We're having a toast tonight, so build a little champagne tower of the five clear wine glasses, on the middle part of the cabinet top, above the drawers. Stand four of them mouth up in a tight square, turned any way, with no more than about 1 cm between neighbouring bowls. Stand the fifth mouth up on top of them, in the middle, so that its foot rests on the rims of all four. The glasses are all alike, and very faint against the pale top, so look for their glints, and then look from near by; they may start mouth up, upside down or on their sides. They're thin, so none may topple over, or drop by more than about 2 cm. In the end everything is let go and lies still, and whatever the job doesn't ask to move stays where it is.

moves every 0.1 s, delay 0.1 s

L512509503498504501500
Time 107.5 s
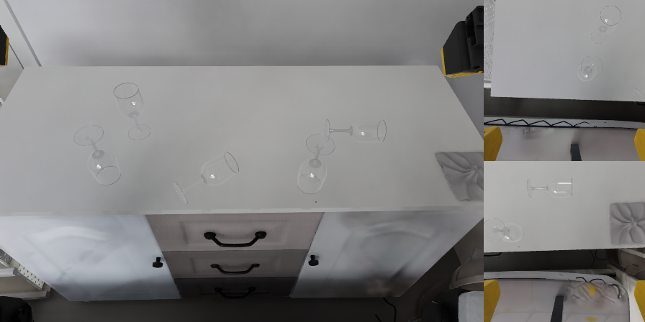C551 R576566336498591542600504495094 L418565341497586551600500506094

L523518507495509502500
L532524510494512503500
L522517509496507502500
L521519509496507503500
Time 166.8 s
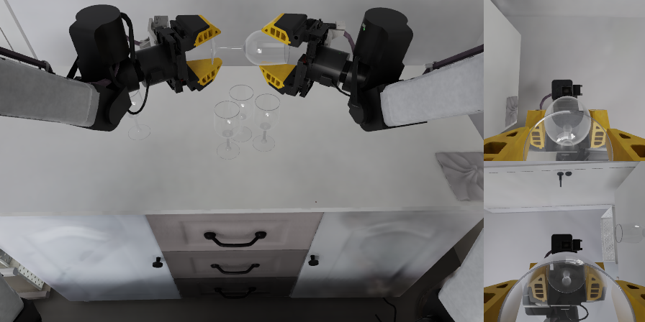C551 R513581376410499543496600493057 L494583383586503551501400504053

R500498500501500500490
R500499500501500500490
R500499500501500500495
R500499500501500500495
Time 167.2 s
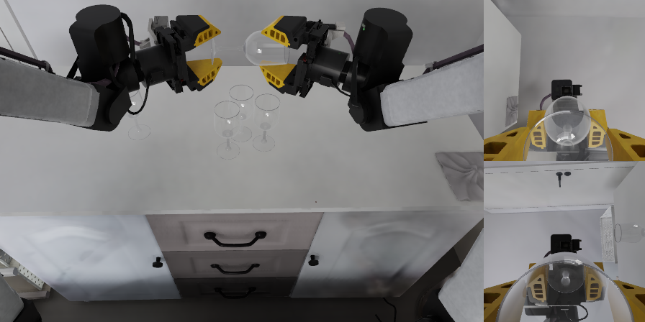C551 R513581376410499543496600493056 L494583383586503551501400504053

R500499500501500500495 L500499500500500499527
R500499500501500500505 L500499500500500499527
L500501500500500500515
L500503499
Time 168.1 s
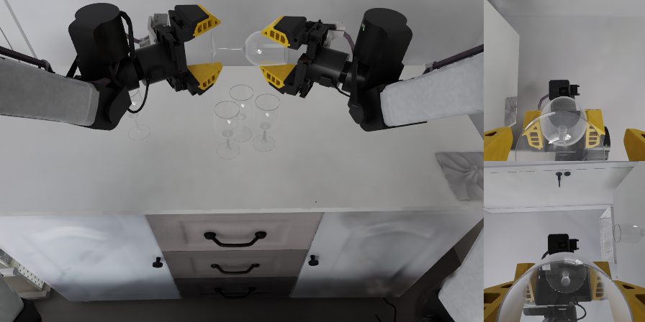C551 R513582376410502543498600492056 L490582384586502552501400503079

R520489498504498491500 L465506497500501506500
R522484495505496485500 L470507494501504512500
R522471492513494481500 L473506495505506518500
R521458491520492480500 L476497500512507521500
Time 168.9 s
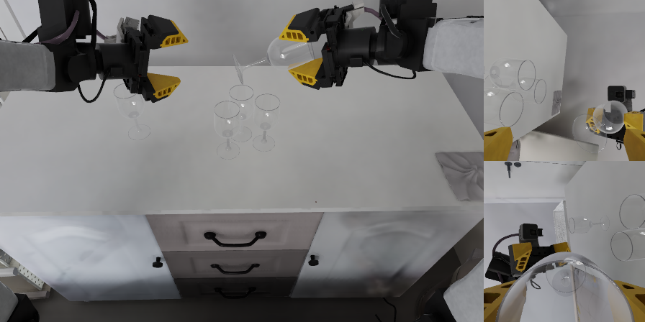C551 R522580373414538534536593489056 L476593385583534544534406510079

R524469497520493477500 L477497509519509525500
R524471499519493477500 L475505512518508526500
R520477494518494476500 L473514513514507526500
R515485489515494476500 L472518514512507527500
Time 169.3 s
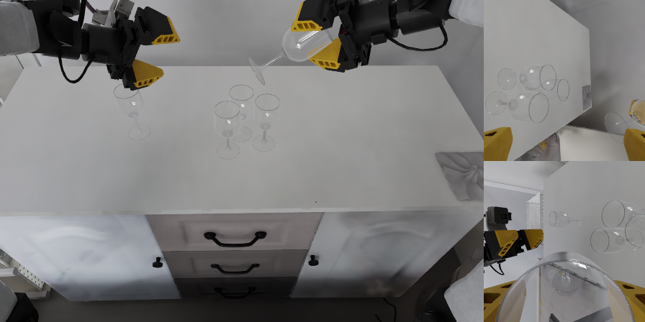C551 R526572370422554533558581504056 L471592386577549541556417496079

R506500481512495476500 L472516514512507527500
R497505477512495476500 L472515514512507527500
R489514478511495477500 L472515513510506525505
R490528481507496478500 L473515512509505524505
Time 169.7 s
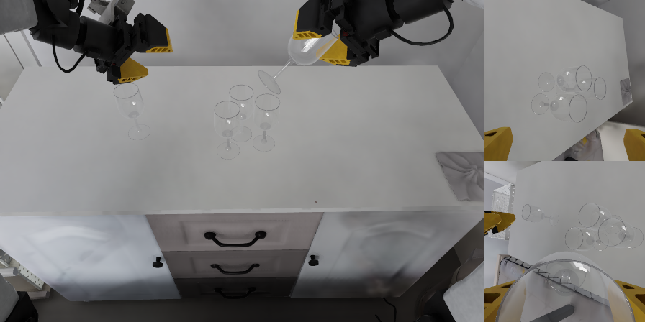C551 R524575365436568536576563517056 L466596389565564540574434485081

R495534488503498482500 L476514510506504520500
R497539492502499482500 L476514509505504519500
R495540493503500482500 L476514509505504519500
R494539492502499483500 L478514507504503518500
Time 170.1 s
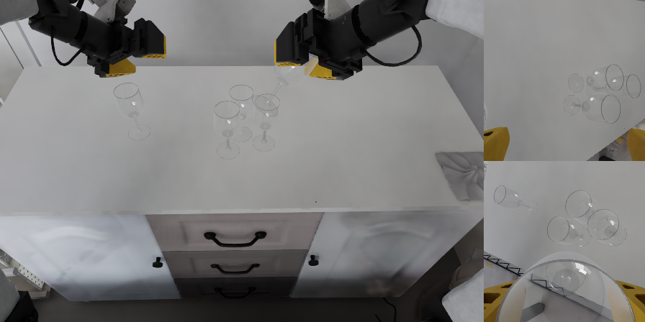C551 R518587362449578537586544524056 L460600391553574542585453477083

R494543491501500483500 L477514507503503518500
R495546493501500482500 L477514507503503519500
R496546493500500482500 L479514507503503517500
R496549492500500481500 L479515506502503518500
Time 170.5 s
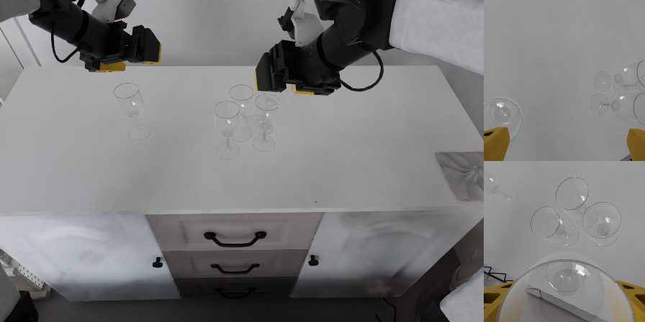C551 R512598361461584539591529529056 L455603393541580544591469473083

R496548494501500481500 L479515505502503519500
R498544493501501482500 L480513505501503518500
R500544494500501483500 L480514505501503518500
R502540496500501485500 L482514505501503516500
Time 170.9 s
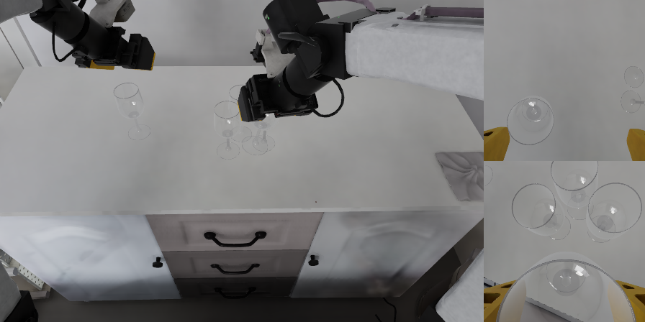C551 R508609360473587541594515532056 L450606395529584546594484470083

R503536497500501487500 L485514503501503515500
R504530496500501489500 L489512503501503512500
R506526497499502492500 L493515502500503509500
R506523499499502495500 L496519500499502506500
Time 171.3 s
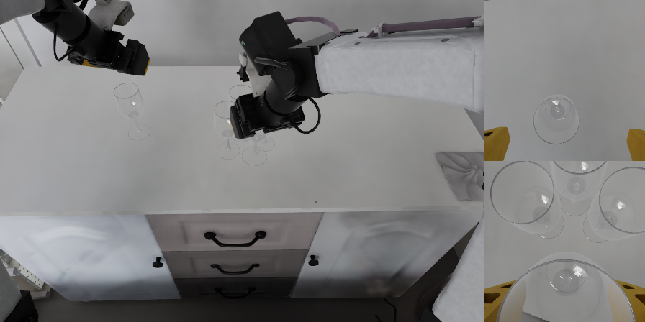C551 R506617361481588543594505533056 L446607396520586548595496468083

R507522499498502496500 L497522498498502504500
R507521497497501496500 L498525495496501503500
R507520497497501497500 L499526493495501502500
R506519497497501497500 L499525493495501502500
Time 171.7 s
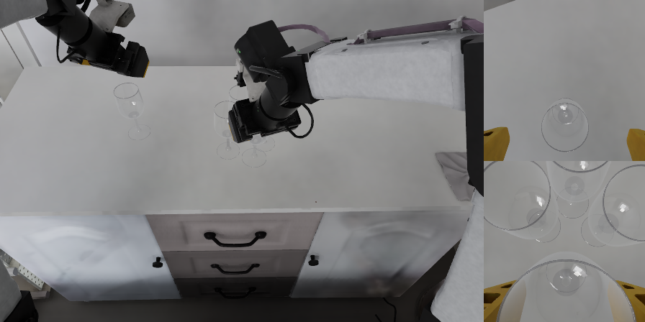C551 R505620362482588543595503532056 L445609398518585550595499468083

R507519497497501497500 L500526493495501502500
R507518497497501497500 L500525493495501502500
R508515496497501498500 L500522493495501501500
R508512495497502498500 L500520493496501501500
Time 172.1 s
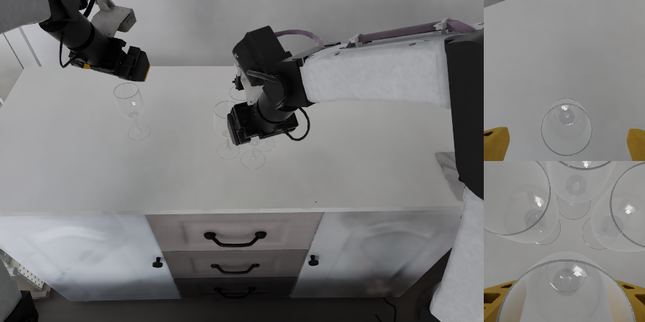C551 R505623363483589543594503533056 L445611398517585549595500467083

R508511494497502498500 L500518494496501501500
R508511494497502498500 L500517493495501501500
R509511494497502498500 L500516493496501501500
R509511494497502498500 L500515493496501501500
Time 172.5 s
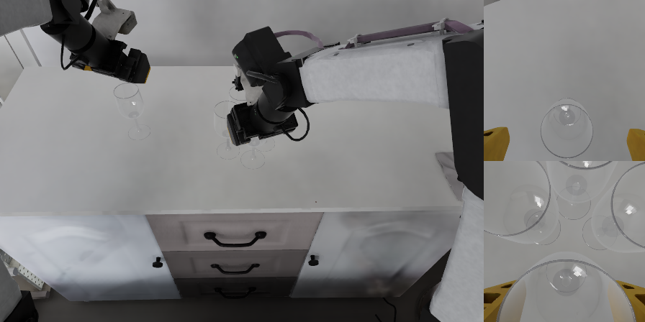C551 R505623363483589543594502533056 L445613397517586548594500467083

R507509496498502498500 L500510495497501500500
R505505498 L501504499
R504503499
R502502499
